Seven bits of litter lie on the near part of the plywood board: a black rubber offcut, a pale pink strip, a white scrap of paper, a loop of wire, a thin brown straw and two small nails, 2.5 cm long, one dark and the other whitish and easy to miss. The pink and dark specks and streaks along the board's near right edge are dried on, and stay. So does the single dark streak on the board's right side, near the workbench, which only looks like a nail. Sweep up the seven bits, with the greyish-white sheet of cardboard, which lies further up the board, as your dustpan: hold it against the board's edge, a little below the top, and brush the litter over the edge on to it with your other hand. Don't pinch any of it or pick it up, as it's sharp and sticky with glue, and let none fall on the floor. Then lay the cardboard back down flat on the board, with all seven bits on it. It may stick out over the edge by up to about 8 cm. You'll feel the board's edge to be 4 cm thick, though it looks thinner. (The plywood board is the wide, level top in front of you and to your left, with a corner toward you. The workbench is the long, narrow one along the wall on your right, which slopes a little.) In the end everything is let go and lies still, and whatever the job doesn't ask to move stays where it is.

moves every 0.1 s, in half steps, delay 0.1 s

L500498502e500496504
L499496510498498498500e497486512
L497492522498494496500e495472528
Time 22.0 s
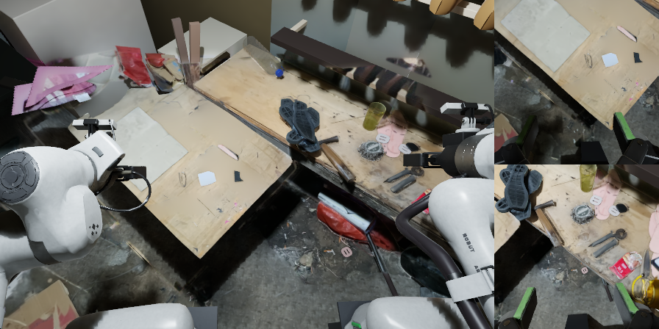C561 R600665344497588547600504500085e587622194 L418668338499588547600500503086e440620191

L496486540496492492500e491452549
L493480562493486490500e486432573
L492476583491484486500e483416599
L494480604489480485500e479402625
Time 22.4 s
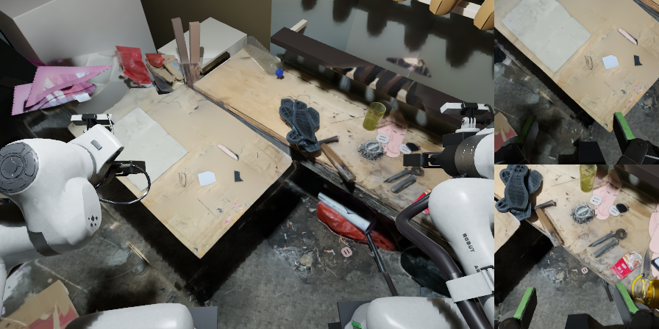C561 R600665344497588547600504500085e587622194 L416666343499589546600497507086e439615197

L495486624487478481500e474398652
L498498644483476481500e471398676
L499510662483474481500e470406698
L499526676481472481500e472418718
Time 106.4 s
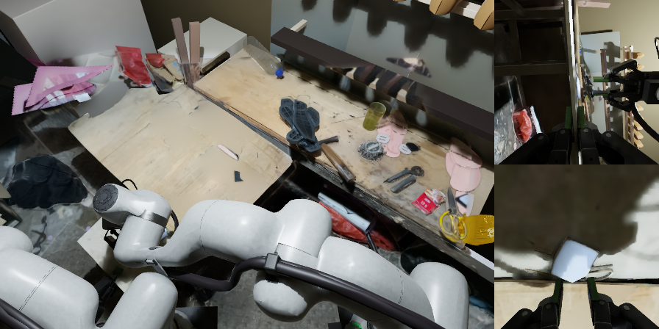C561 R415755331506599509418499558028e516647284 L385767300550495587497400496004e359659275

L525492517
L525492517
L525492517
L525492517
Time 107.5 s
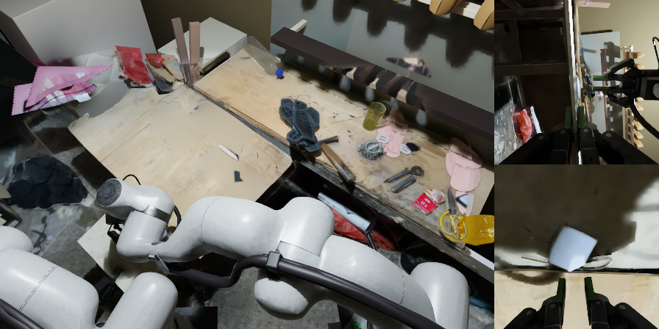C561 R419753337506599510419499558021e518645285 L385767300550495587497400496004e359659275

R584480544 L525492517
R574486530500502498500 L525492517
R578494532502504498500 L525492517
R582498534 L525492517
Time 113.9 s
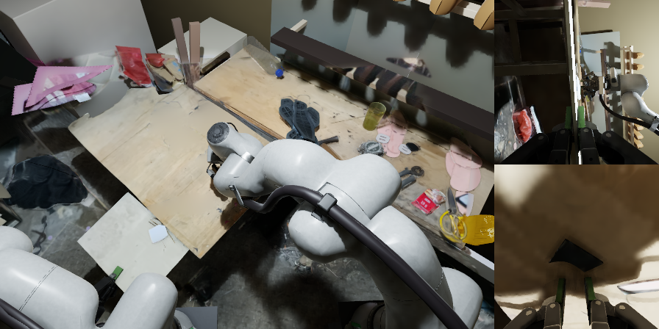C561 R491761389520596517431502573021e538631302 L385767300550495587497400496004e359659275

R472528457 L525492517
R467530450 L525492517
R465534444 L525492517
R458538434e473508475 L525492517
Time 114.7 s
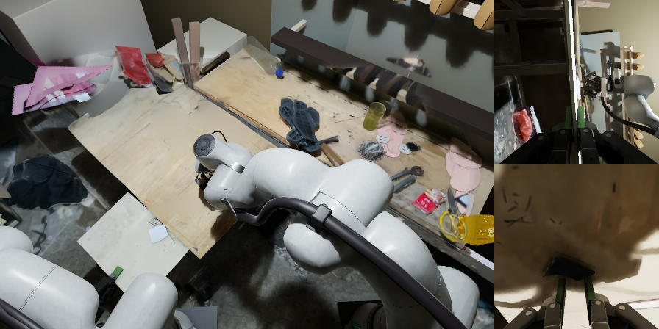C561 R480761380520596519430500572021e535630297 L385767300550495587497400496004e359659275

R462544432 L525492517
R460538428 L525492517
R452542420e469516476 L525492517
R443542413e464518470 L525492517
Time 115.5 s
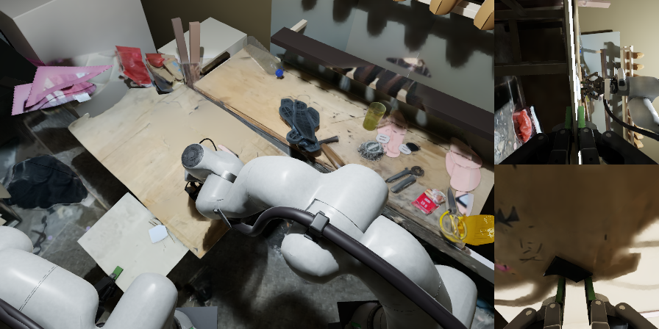C561 R471761371519596520430499572021e532630294 L385767300550495587497400496004e359659275

R435552415 L525492517
R442552427494504500500 L525492517
R440550429494504500500 L525492517
R438550427494504500500 L525492517
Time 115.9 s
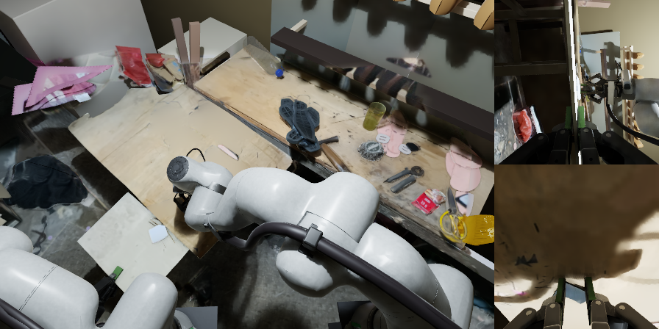C561 R464761363520596520430499572021e530630290 L385767300550495587497400496004e359659275

R438540431e465534480 L525492517
R434532429 L525492517
R428540420e456538472 L525492517
R426544418e454542472 L525492517
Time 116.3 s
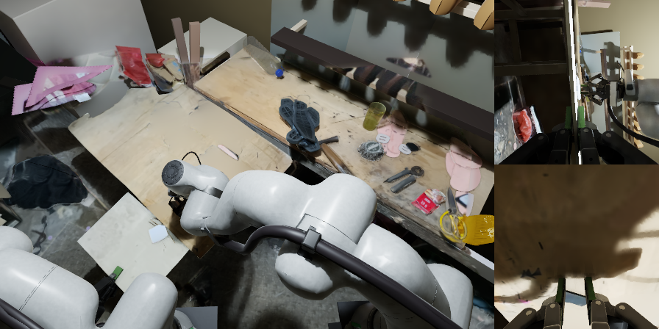C561 R459761358519596519431500572021e529631290 L385767300550495587497400496004e359659275

R500500500500500500500 L525492517
R500500500 L525492517
R496502492 L525492517
R491502488 L525492517
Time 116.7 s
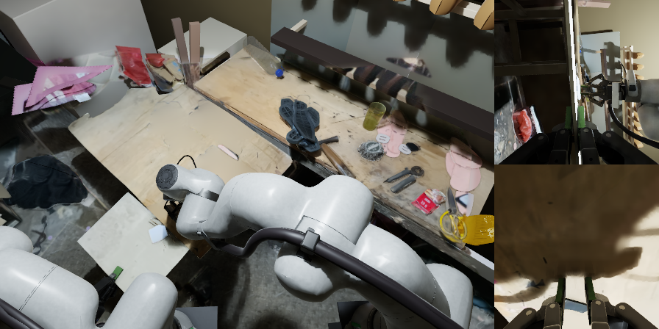C561 R459761357519596519431499572021e528631289 L385767300550495587497400496004e359659275

R496502492 L525492517
R500502496 L525492517
L525492517
L525492517
L525492517
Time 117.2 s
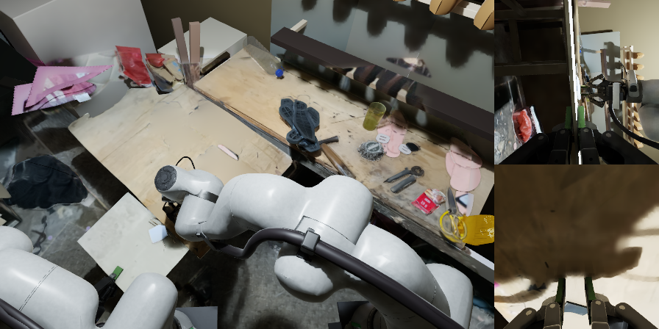C561 R458761357519596519431499572021e528631289 L385767300550495587497400496004e359659275

L525492517
L525492517
L525492517
L525492517
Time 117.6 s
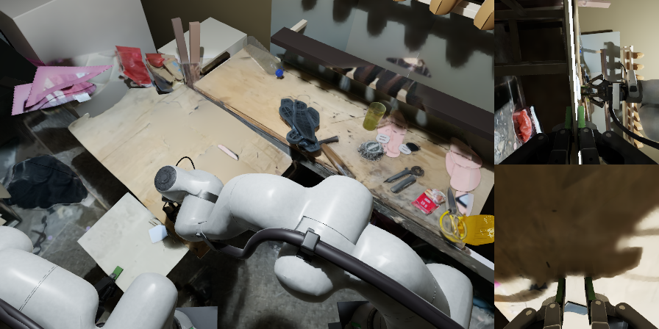C561 R458761356519596519431500572021e528631289 L385767300550495587497400496004e359659275

L525492517
L525492517
L525492517
L525492517
R502478506 L525492517
R507456510 L525492517
R527448527 L525492517
R550444539 L525492517
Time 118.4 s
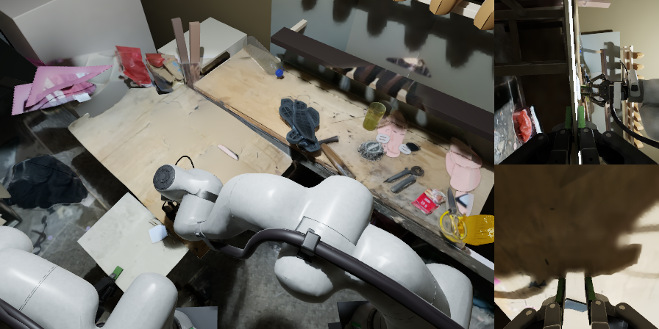C561 R459757359520596520432499573021e529630289 L385767300550495587497400496004e359659275

R552456533 L525492517
R564476535496498498500 L525492517
R570494530 L525492517
R570504528496498498500 L525492517
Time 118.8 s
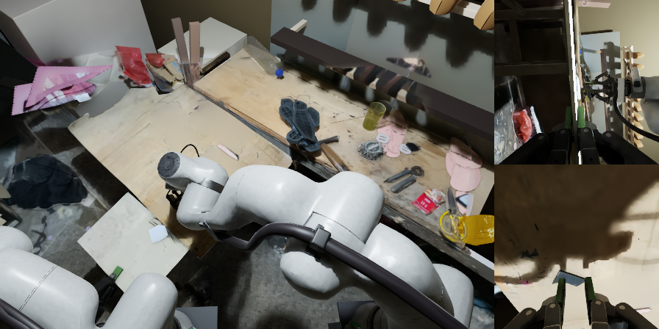C561 R465753365521596520433499574021e532628290 L385767300550495587497400496004e359659275

R563506525 L525492517
R547504518 L525492517
R537506514496494504500 L525492517
R529510512498494504500 L525492517
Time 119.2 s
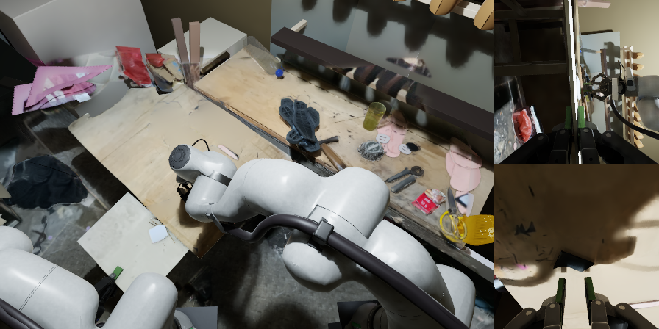C561 R472755370524595519435501576021e533628292 L385767300550495587497400496004e359659275

R525510511498494504500 L525492517
R523510511498492504500 L525492517
R519508511498492506500 L525492517
R519512513498492506500 L525492517
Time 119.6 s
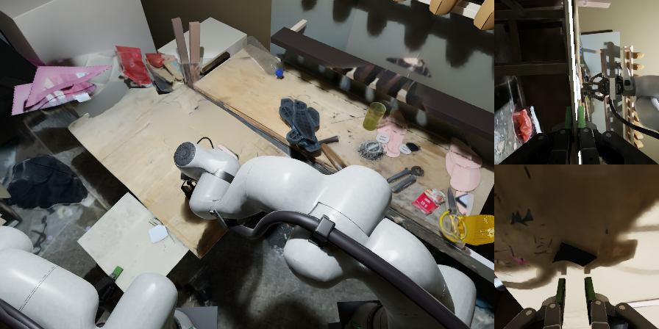C561 R475756372524595519435501576021e534628293 L385767300550495587497400496004e359659275

R521516513498492506500 L525492517
R517516509498492504500 L525492517
R512514505498492504500 L525492517
R506510502498492504500 L525492517
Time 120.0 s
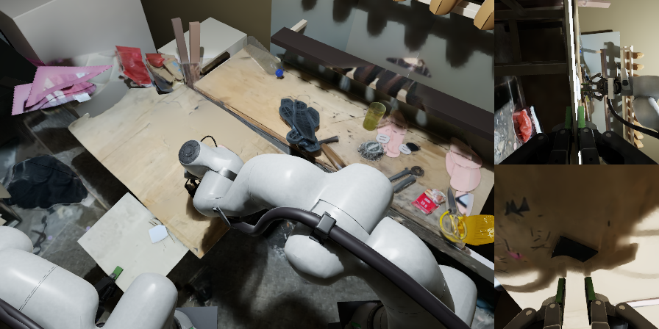C561 R477757373524595518435502576021e534628294 L385767300550495587497400496004e359659275

R504508502500494506500 L525492517
R502506502500494506500 L525492517
R500500500500500500500 L525492517
R500500500 L525492517
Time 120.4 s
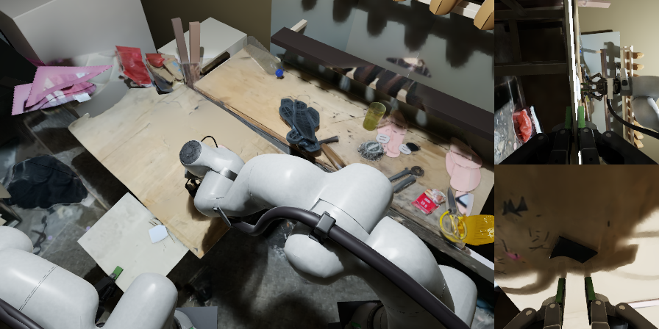C561 R477757374523596519434501575021e534628294 L385767300550495587497400496004e359659275

L525492517
L525492517
L525492517
L525492517
L525492517
L525492517
L525492517
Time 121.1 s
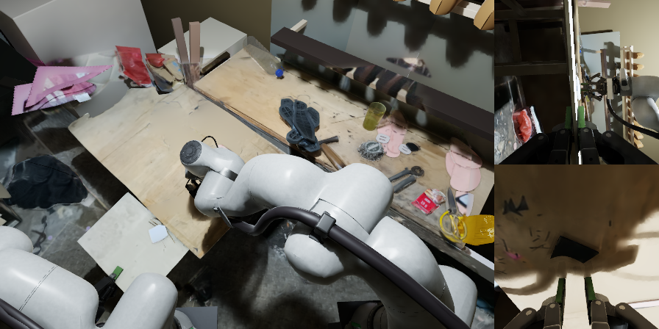C561 R477757374523596518434501575021e534628294 L385767300550495587497400496004e359659275

L525492517
L525492517
L525492517
L525492517
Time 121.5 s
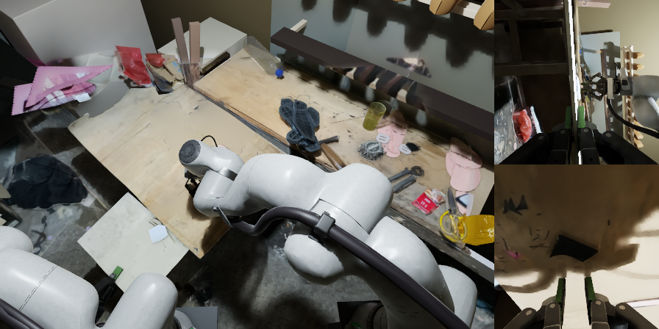C561 R477757374524595518434502575021e534628294 L385767300550495587497400496004e359659275

L525492517
L525492517
L525492517
L525492517
R502510500500498506500 L525492517
R506522500500496508500 L525492517
R506530500500496508500 L525492517
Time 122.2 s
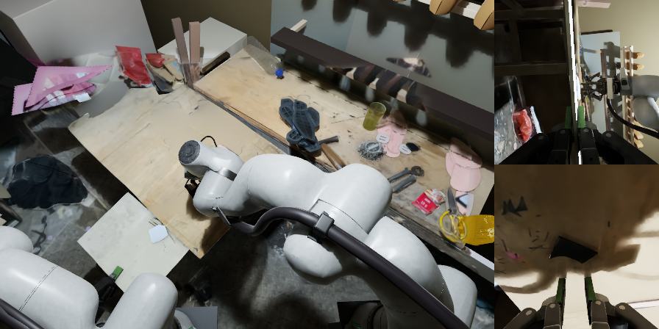C561 R476758374523595519434501575021e534629295 L385767300550495587497400496004e359659275

R508536500498496508500 L525492517
R504534496498498506500 L525492517
R500528494498498506500 L525492517
R491520488500498506500 L525492517
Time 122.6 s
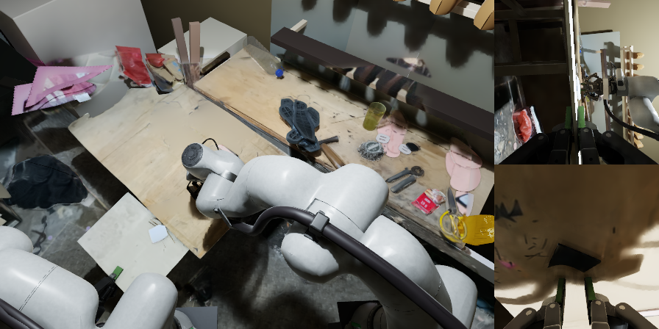C561 R477761374523596519434501575021e533630295 L385767300550495587497400496004e359659275

R485518483500498506500 L525492517
R479516477500500506500 L525492517
R472516469500500506500 L525492517
R466516464 L525492517
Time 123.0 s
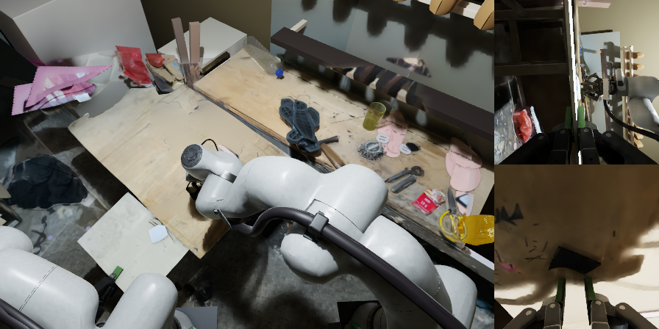C561 R476761373522596519433501575021e533630295 L385767300550495587497400496004e359659275

R462518460 L525492517
R460522458 L525492517
R460524458 L525492517
R460522456 L525492517
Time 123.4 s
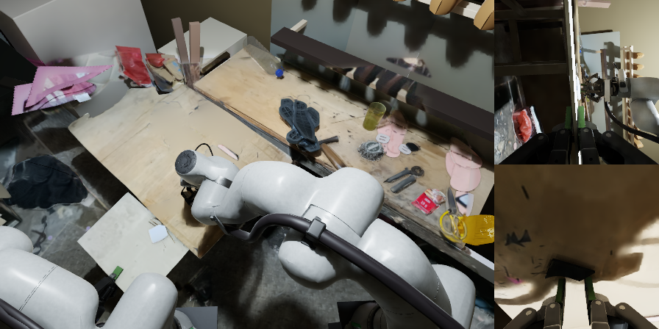C561 R471761368522596520433500574021e531630292 L385767300550495587497400496004e359659275

R458524456 L525492517
R458524454 L525492517
R457526452 L525492517
R457522452496504502500 L525492517
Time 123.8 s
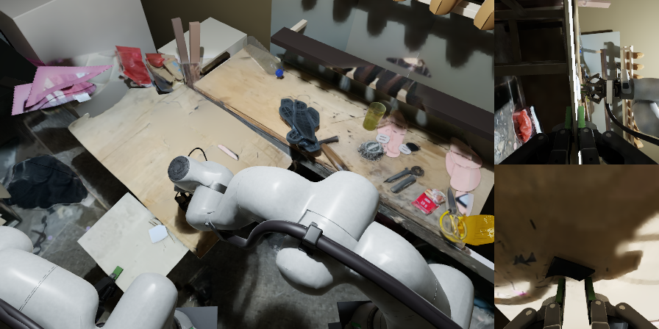C561 R466761364521596521433499574021e530631291 L385767300550495587497400496004e359659275

R457520452496504502500 L525492517
R451518447496504502500e483516491 L525492517
R445520441496504502500 L525492517
R447524445 L525492517
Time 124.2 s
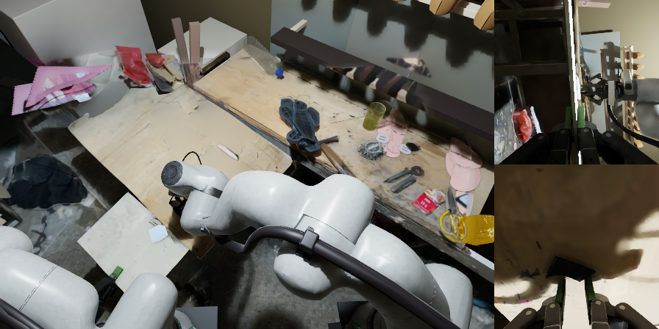C561 R461761360521596520433499574021e528632289 L385767300550495587497400496004e359659275

R458526454496504502500 L525492517
R458530456496504502500e480524497 L525492517
R449532449496504504500 L525492517
R445532443496504504500 L525492517
